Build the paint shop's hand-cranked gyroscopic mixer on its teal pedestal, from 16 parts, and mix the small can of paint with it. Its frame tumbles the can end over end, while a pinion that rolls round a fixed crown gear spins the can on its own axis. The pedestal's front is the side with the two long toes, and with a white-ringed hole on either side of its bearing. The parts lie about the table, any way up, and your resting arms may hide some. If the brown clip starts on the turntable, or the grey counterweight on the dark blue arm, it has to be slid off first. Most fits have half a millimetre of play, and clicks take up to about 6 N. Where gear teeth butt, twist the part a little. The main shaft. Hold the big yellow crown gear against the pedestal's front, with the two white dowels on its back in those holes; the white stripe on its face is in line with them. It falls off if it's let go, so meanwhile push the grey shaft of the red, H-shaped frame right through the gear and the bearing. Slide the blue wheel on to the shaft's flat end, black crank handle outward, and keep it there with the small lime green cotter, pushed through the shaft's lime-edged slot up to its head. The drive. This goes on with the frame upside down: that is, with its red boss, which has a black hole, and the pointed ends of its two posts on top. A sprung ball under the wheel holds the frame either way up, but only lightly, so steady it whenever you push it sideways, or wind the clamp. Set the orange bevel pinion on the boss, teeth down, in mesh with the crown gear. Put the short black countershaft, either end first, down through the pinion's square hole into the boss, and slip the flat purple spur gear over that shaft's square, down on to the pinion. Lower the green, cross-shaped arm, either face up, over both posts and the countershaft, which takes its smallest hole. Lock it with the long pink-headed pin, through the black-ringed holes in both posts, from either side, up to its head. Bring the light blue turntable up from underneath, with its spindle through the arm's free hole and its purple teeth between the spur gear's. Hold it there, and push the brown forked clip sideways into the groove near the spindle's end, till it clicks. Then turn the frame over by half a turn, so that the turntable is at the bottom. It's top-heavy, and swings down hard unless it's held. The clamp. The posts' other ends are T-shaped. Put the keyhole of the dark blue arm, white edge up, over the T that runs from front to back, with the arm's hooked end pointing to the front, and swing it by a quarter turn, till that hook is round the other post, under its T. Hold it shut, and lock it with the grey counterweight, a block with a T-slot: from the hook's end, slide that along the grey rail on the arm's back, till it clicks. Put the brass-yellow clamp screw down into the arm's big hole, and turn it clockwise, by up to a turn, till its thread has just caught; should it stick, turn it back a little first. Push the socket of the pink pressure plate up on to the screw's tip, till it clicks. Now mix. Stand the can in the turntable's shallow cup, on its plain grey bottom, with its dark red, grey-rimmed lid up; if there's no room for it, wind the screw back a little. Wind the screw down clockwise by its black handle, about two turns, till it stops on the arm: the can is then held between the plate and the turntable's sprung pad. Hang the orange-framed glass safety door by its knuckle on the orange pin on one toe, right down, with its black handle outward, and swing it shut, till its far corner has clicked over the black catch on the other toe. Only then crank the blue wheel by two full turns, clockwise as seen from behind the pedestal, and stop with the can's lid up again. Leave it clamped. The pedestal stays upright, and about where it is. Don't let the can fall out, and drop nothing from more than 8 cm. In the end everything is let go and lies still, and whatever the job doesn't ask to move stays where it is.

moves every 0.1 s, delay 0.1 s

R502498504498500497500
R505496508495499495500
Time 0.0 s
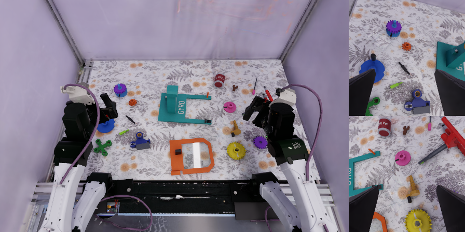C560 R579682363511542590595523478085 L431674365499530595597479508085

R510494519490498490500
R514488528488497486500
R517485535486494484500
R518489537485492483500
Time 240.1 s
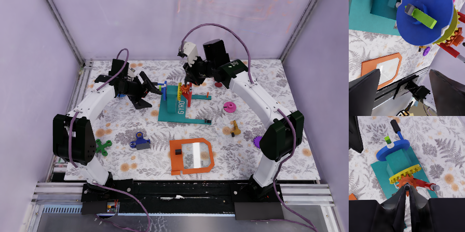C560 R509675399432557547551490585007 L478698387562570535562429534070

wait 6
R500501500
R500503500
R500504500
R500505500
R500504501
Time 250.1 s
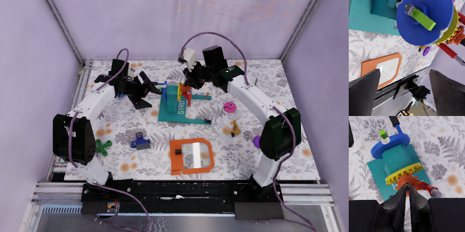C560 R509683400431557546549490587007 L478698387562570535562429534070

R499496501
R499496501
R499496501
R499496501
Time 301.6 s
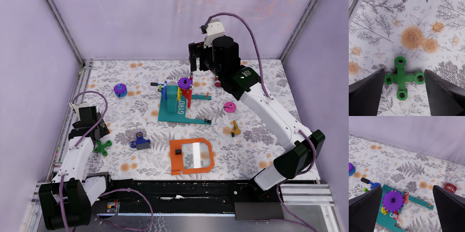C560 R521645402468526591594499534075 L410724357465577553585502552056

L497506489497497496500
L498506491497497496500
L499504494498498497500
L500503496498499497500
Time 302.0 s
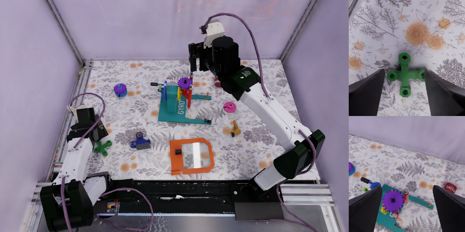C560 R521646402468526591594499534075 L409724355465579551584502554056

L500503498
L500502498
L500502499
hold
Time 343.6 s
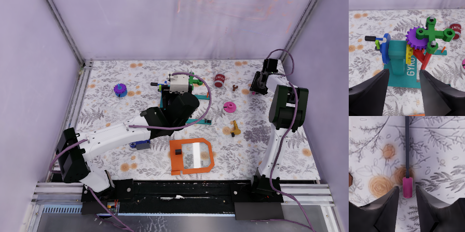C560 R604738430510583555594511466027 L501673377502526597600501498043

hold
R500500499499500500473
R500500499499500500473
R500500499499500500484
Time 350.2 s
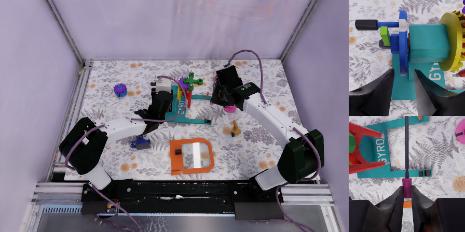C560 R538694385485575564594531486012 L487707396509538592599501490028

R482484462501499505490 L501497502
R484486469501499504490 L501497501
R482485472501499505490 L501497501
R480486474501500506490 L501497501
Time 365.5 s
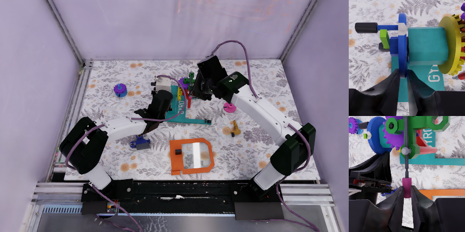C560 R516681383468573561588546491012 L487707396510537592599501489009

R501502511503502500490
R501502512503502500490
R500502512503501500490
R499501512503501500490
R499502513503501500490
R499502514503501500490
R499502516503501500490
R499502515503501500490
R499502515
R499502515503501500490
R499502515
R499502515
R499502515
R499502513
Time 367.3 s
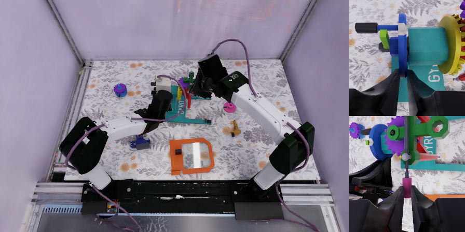C560 R516681386469571563588546492012 L487707396510537592599501489009

hold
R499501498
R499501498
R499501498
R499501498
R499501498
R499501498
R499501498
R499501498
R500500500
R501500502
R501501503
R500501504
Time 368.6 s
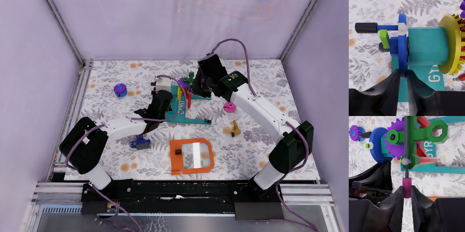C560 R516681388469571564588546491012 L487707396510537592599501489009

R500501505
R501500507
R502499509500501500490
R503498510501501500490
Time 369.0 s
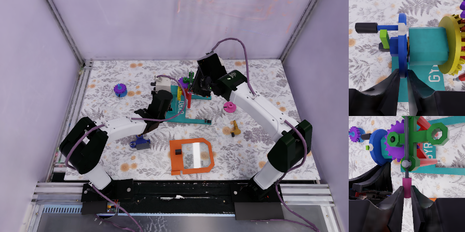C560 R516681389470571564588546491012 L487707396510537592599501489009

R503497510502502500490
R503497508
R503497507
R503497506
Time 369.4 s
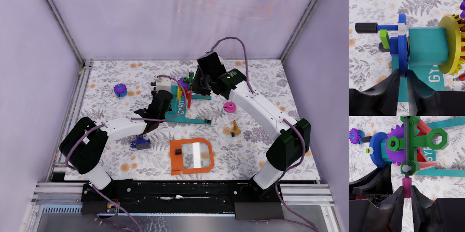C560 R516681390470571564589546491012 L487707396510537592599501489009

R503497506
R503497505
R503497504
R503498504
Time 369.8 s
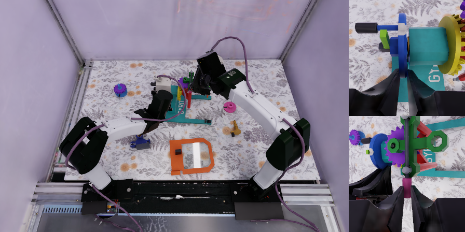C560 R516681390471571564589545491012 L487707396510537592599501489009

R503497504
R503497503
R502497503
R502498503
R502498503
R502498503
R502498503
R502498503
R502498503
R502498503
R501498502
R501498502
R501498502
R501498502
R501498502
R501498502
R501498502
R501498502
R499500498502500500490
R496502494503499500490
R496503493505499500490
R496503492506499499490
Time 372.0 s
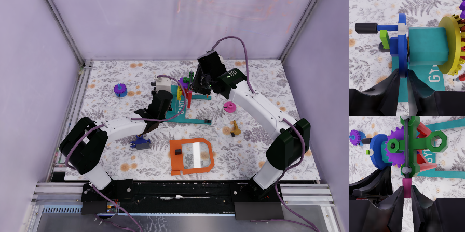C560 R516681391470570565588546491012 L487707396510537592599501489009

R496503492505499499490
R496503492503499499490
R496503492
R496504492
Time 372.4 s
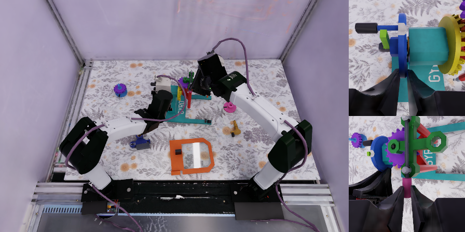C560 R516681391471568567588546492012 L487707396510537592599501489009

R496503492502498499530
R496503492502498499530
R496504492500498499526
R494514482494494499500
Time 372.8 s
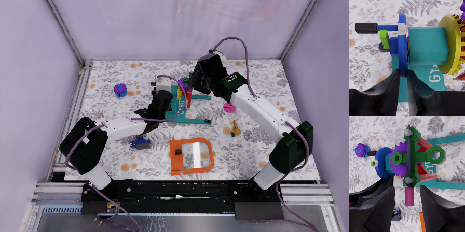C560 R517677394474561574588548492039 L487707396510537592599501489009

R493520480490493498500
R493521480490493498500
R492515482491493499500
R497508484492495499500
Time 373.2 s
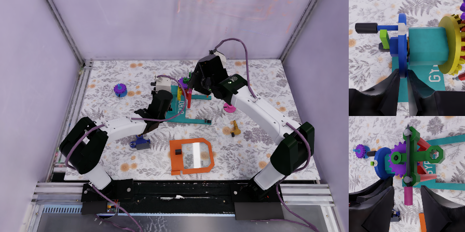C560 R517679392472562573588547493040 L487707396510537592599501489009

R503502487493497499500
R510490488496498499500
R514477488
R516466489
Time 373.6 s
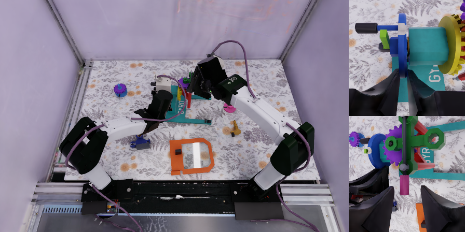C560 R517681387472569567589544493040 L487707396510537592599501489009

R516458489
R513467494502501502500
R511480497
R508491500
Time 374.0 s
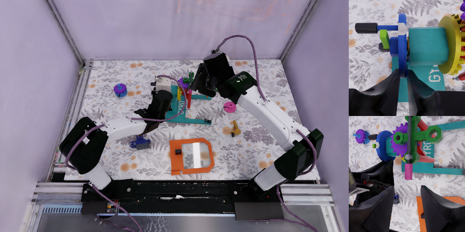C560 R520672384470566568589546495040 L487707396510537592599501489009

R506495502
R505493503
R504492505
R503492505
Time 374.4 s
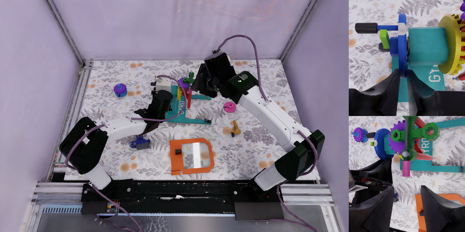C560 R521672384470567568589545494040 L487707396510537592599501489009

R501495504
hold
R500503500
R500503500
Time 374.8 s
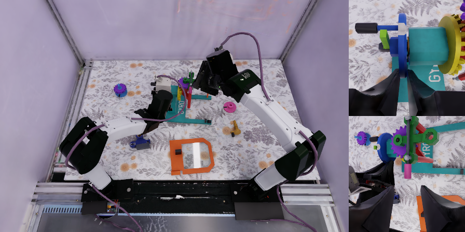C560 R521670385470566569588546494040 L487707396510537592599501489009

R500503501
R500503501
R500503501
R499503500
R499503500
R499502500
R499502500
R499505486499498494500 L500500499500500500530
R499508471498496487500 L500500500500500500530
R501508468498496485500 L500500500500500500526
R501505474499497488500
R507499487501500493500
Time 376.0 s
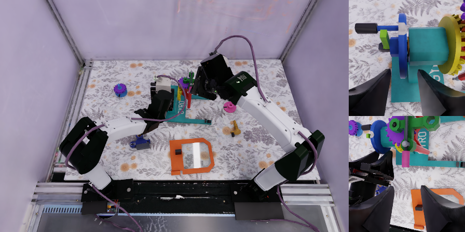C560 R519674379473571565592538496040 L487707396510537592599501489038

R509494496503502496500
R508492498503502498500
R506491497503501499500 L500498497
R506491497503501499500 L501496494
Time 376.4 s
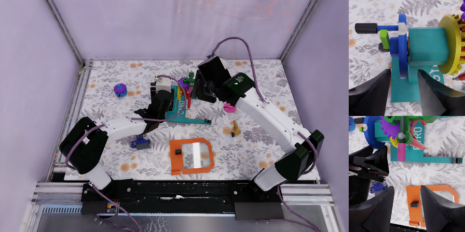C560 R520675377476573564594535496040 L487707396510537592599501489038

R505491497 L501491489
R503491498 L500484483
R501494498 L496476476
R499498499 L494470470
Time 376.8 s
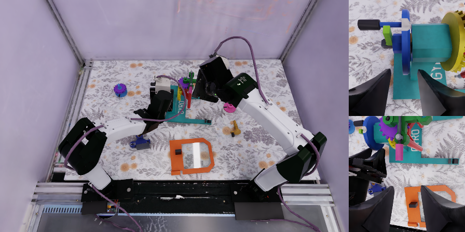C560 R522672377477571566594534496040 L486705394509538592599502490038

R498500500 L479481472501498500500
R498500500 L465496477499495501500
L461510483497494502500
L460517496497492502500
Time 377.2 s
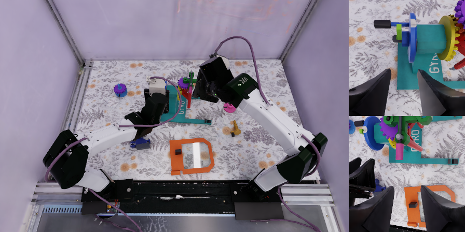C560 R522672376477571566594534496040 L481698388508536593600500491038

L459517509498491501500
L467514512499492501500
L474511520500494499540
L482509527501496499540
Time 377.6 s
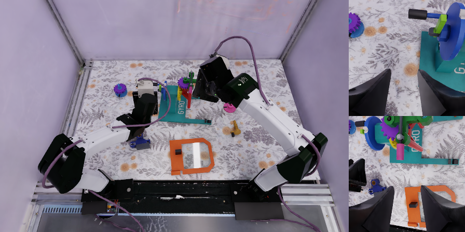C560 R522672376477571567594534496040 L467703390496539592600502503048

L482512535500496499532
L480514538500496500505
L481508540502497499500
L482500541504498498500
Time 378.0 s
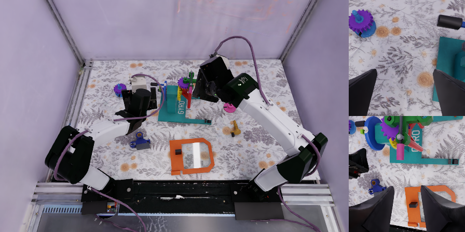C560 R522672376477571567594534496040 L458711399488543590599503513080

L481499540505498498500
L479500539505498499500
L478502538504498499500
L476504536504498500500
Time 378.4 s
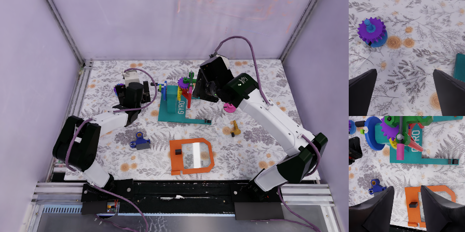C560 R522672376477571567594534496040 L450714407482542589598501519080

L474503536504498500500
L474504534505499500500
L475503531504499500500
L478502527505500500500
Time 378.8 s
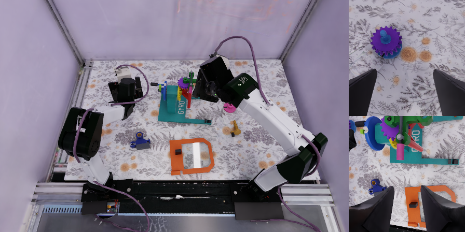C560 R522672376477571567594534496040 L439719416476543587597502526080

L483499524505501500500
L488497521505502500500
L491496520505502500500
L494495518504502500500
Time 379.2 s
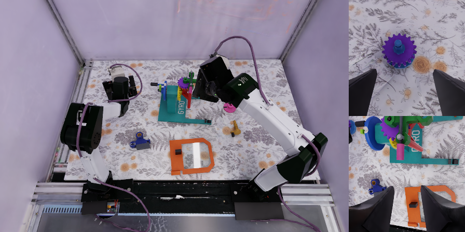C560 R522672377477571567594534496040 L431722420473542587596501529080

L496495516504502501500
L496495514504502501500
L496496513504502501500
L495496513503502501500
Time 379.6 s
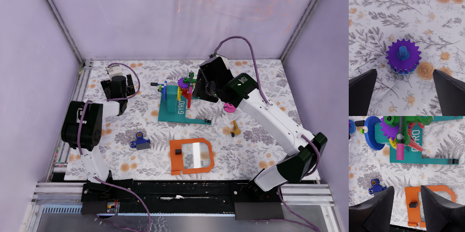C560 R521672377477571566594534496040 L428723422472542587595501530080

L495496513503502501500
L498495512503502501500
L501494511503503501500
L503494510503503501500
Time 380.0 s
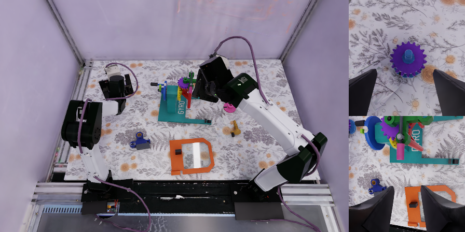C560 R521672376477571566594534496040 L426723423471542586595501531080

L503493510503503501500
L503493509503503501500
L503494509503503501500
L502495508503502500500
L502496505
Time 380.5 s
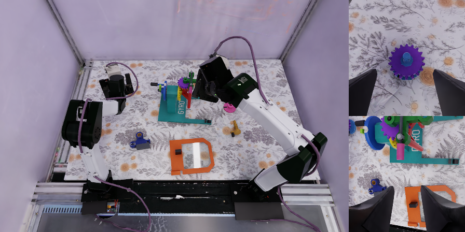C560 R521672376477571566594534496040 L427722425473540588596501530080

L501498503
hold
hold
hold
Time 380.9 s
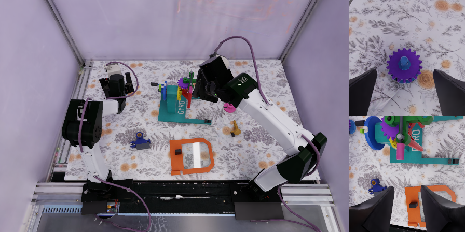C560 R521672376477571566594534496040 L427722426473539588596500529080

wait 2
L499507503
L497514506
L496521510
L496523510499500501500
L496519510
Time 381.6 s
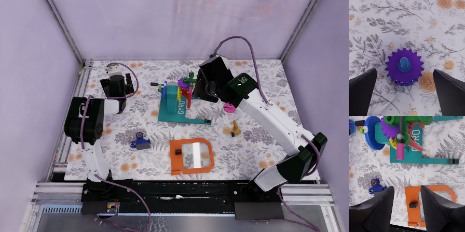C560 R521672376477571566594534496040 L426728427473541587596501530080

L499509509
L499504509
L498502508
L498504507
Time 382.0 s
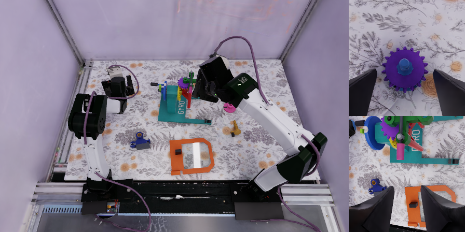C560 R521672376477571566594534496040 L426732430473540587596501529080

L498507505
L499506504
L499505504
L499504505
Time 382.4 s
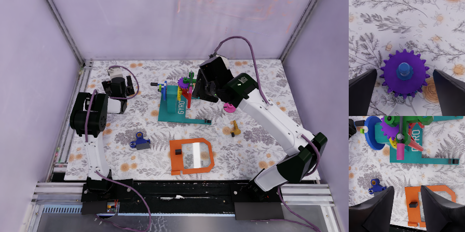C560 R521672376477571566594534496040 L425735431473540587596501529080

L499503504
L499502503
hold
hold
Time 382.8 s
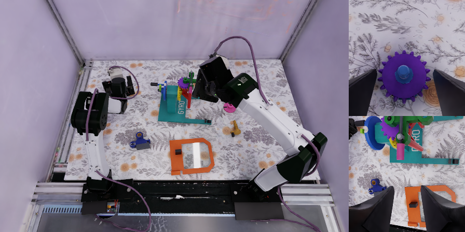C560 R521672376477571566594534496040 L425736432473540588596501529080

hold
hold
hold
hold
L500500500500500500460
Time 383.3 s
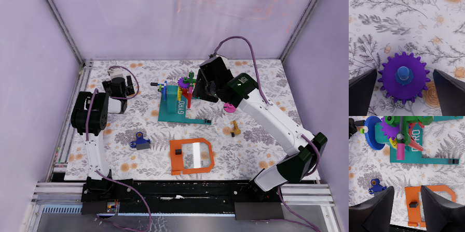C560 R521672376477571566594534496040 L425735432473539588596501529080

L500500499500500500460
L500500499500500500460
L500500499500500500460
L500500499500500500460
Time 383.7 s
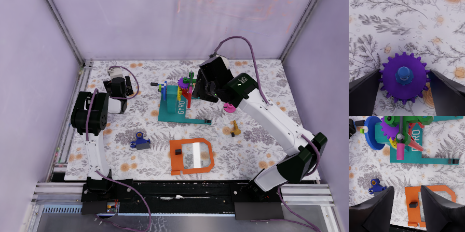C560 R521672376477571566594534496040 L425735432473539588596501529067

L500500499500500500460
L500493499
L500485499
L500475499
L500466499
L500461499
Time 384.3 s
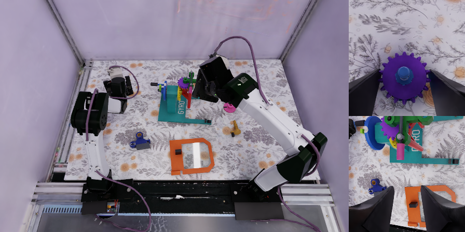C560 R521672376477571566594534496040 L425735432473541587596502529067

L500457501
L500463503503500499490
L500473502
L500480501
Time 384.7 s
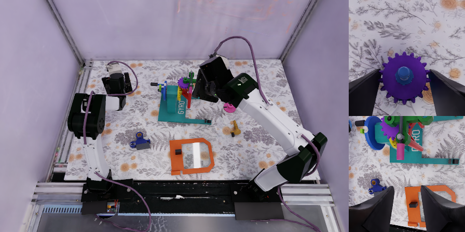C560 R521672376477571566594534496040 L425729432473541587596502529067

L500483500
L500481501
L500480502503500499490
L500480502504500499490
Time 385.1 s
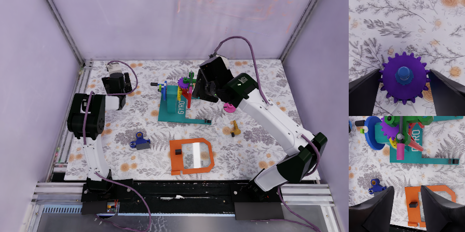C560 R521672376477571566594534496040 L425729431473543586596502528067

L500482503504500499490
L500489502
L501498501
L501504500
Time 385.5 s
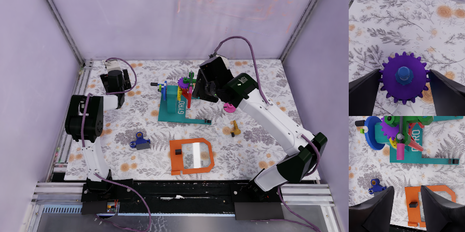C560 R521672376477571566594534496040 L425723432474539588596501528067

L500505499
L500505499
L501504500
L500505499
L500504499
L500504499
L500504499
L500504499
L499499497496500502490
L497493494492500503490
L494483485485500506490
L492470479480500509490
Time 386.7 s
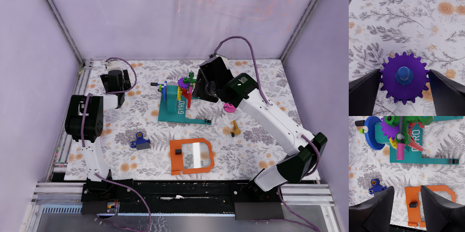C560 R521672376477571566594534496040 L425725431473545585596503528067

L489466469477500512490
L487469460475500514490
L486496452471501515490
L486522447466502515490
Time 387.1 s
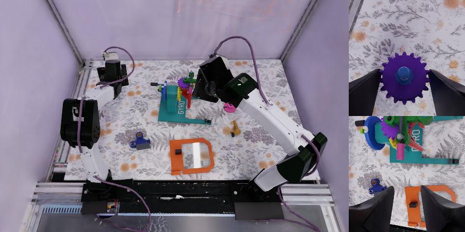C560 R521672376477571566594534496040 L423714427470554579595513527067

L486536445465503516490
L486536445465503516490
L486531447467504516490
L485529447467504515490
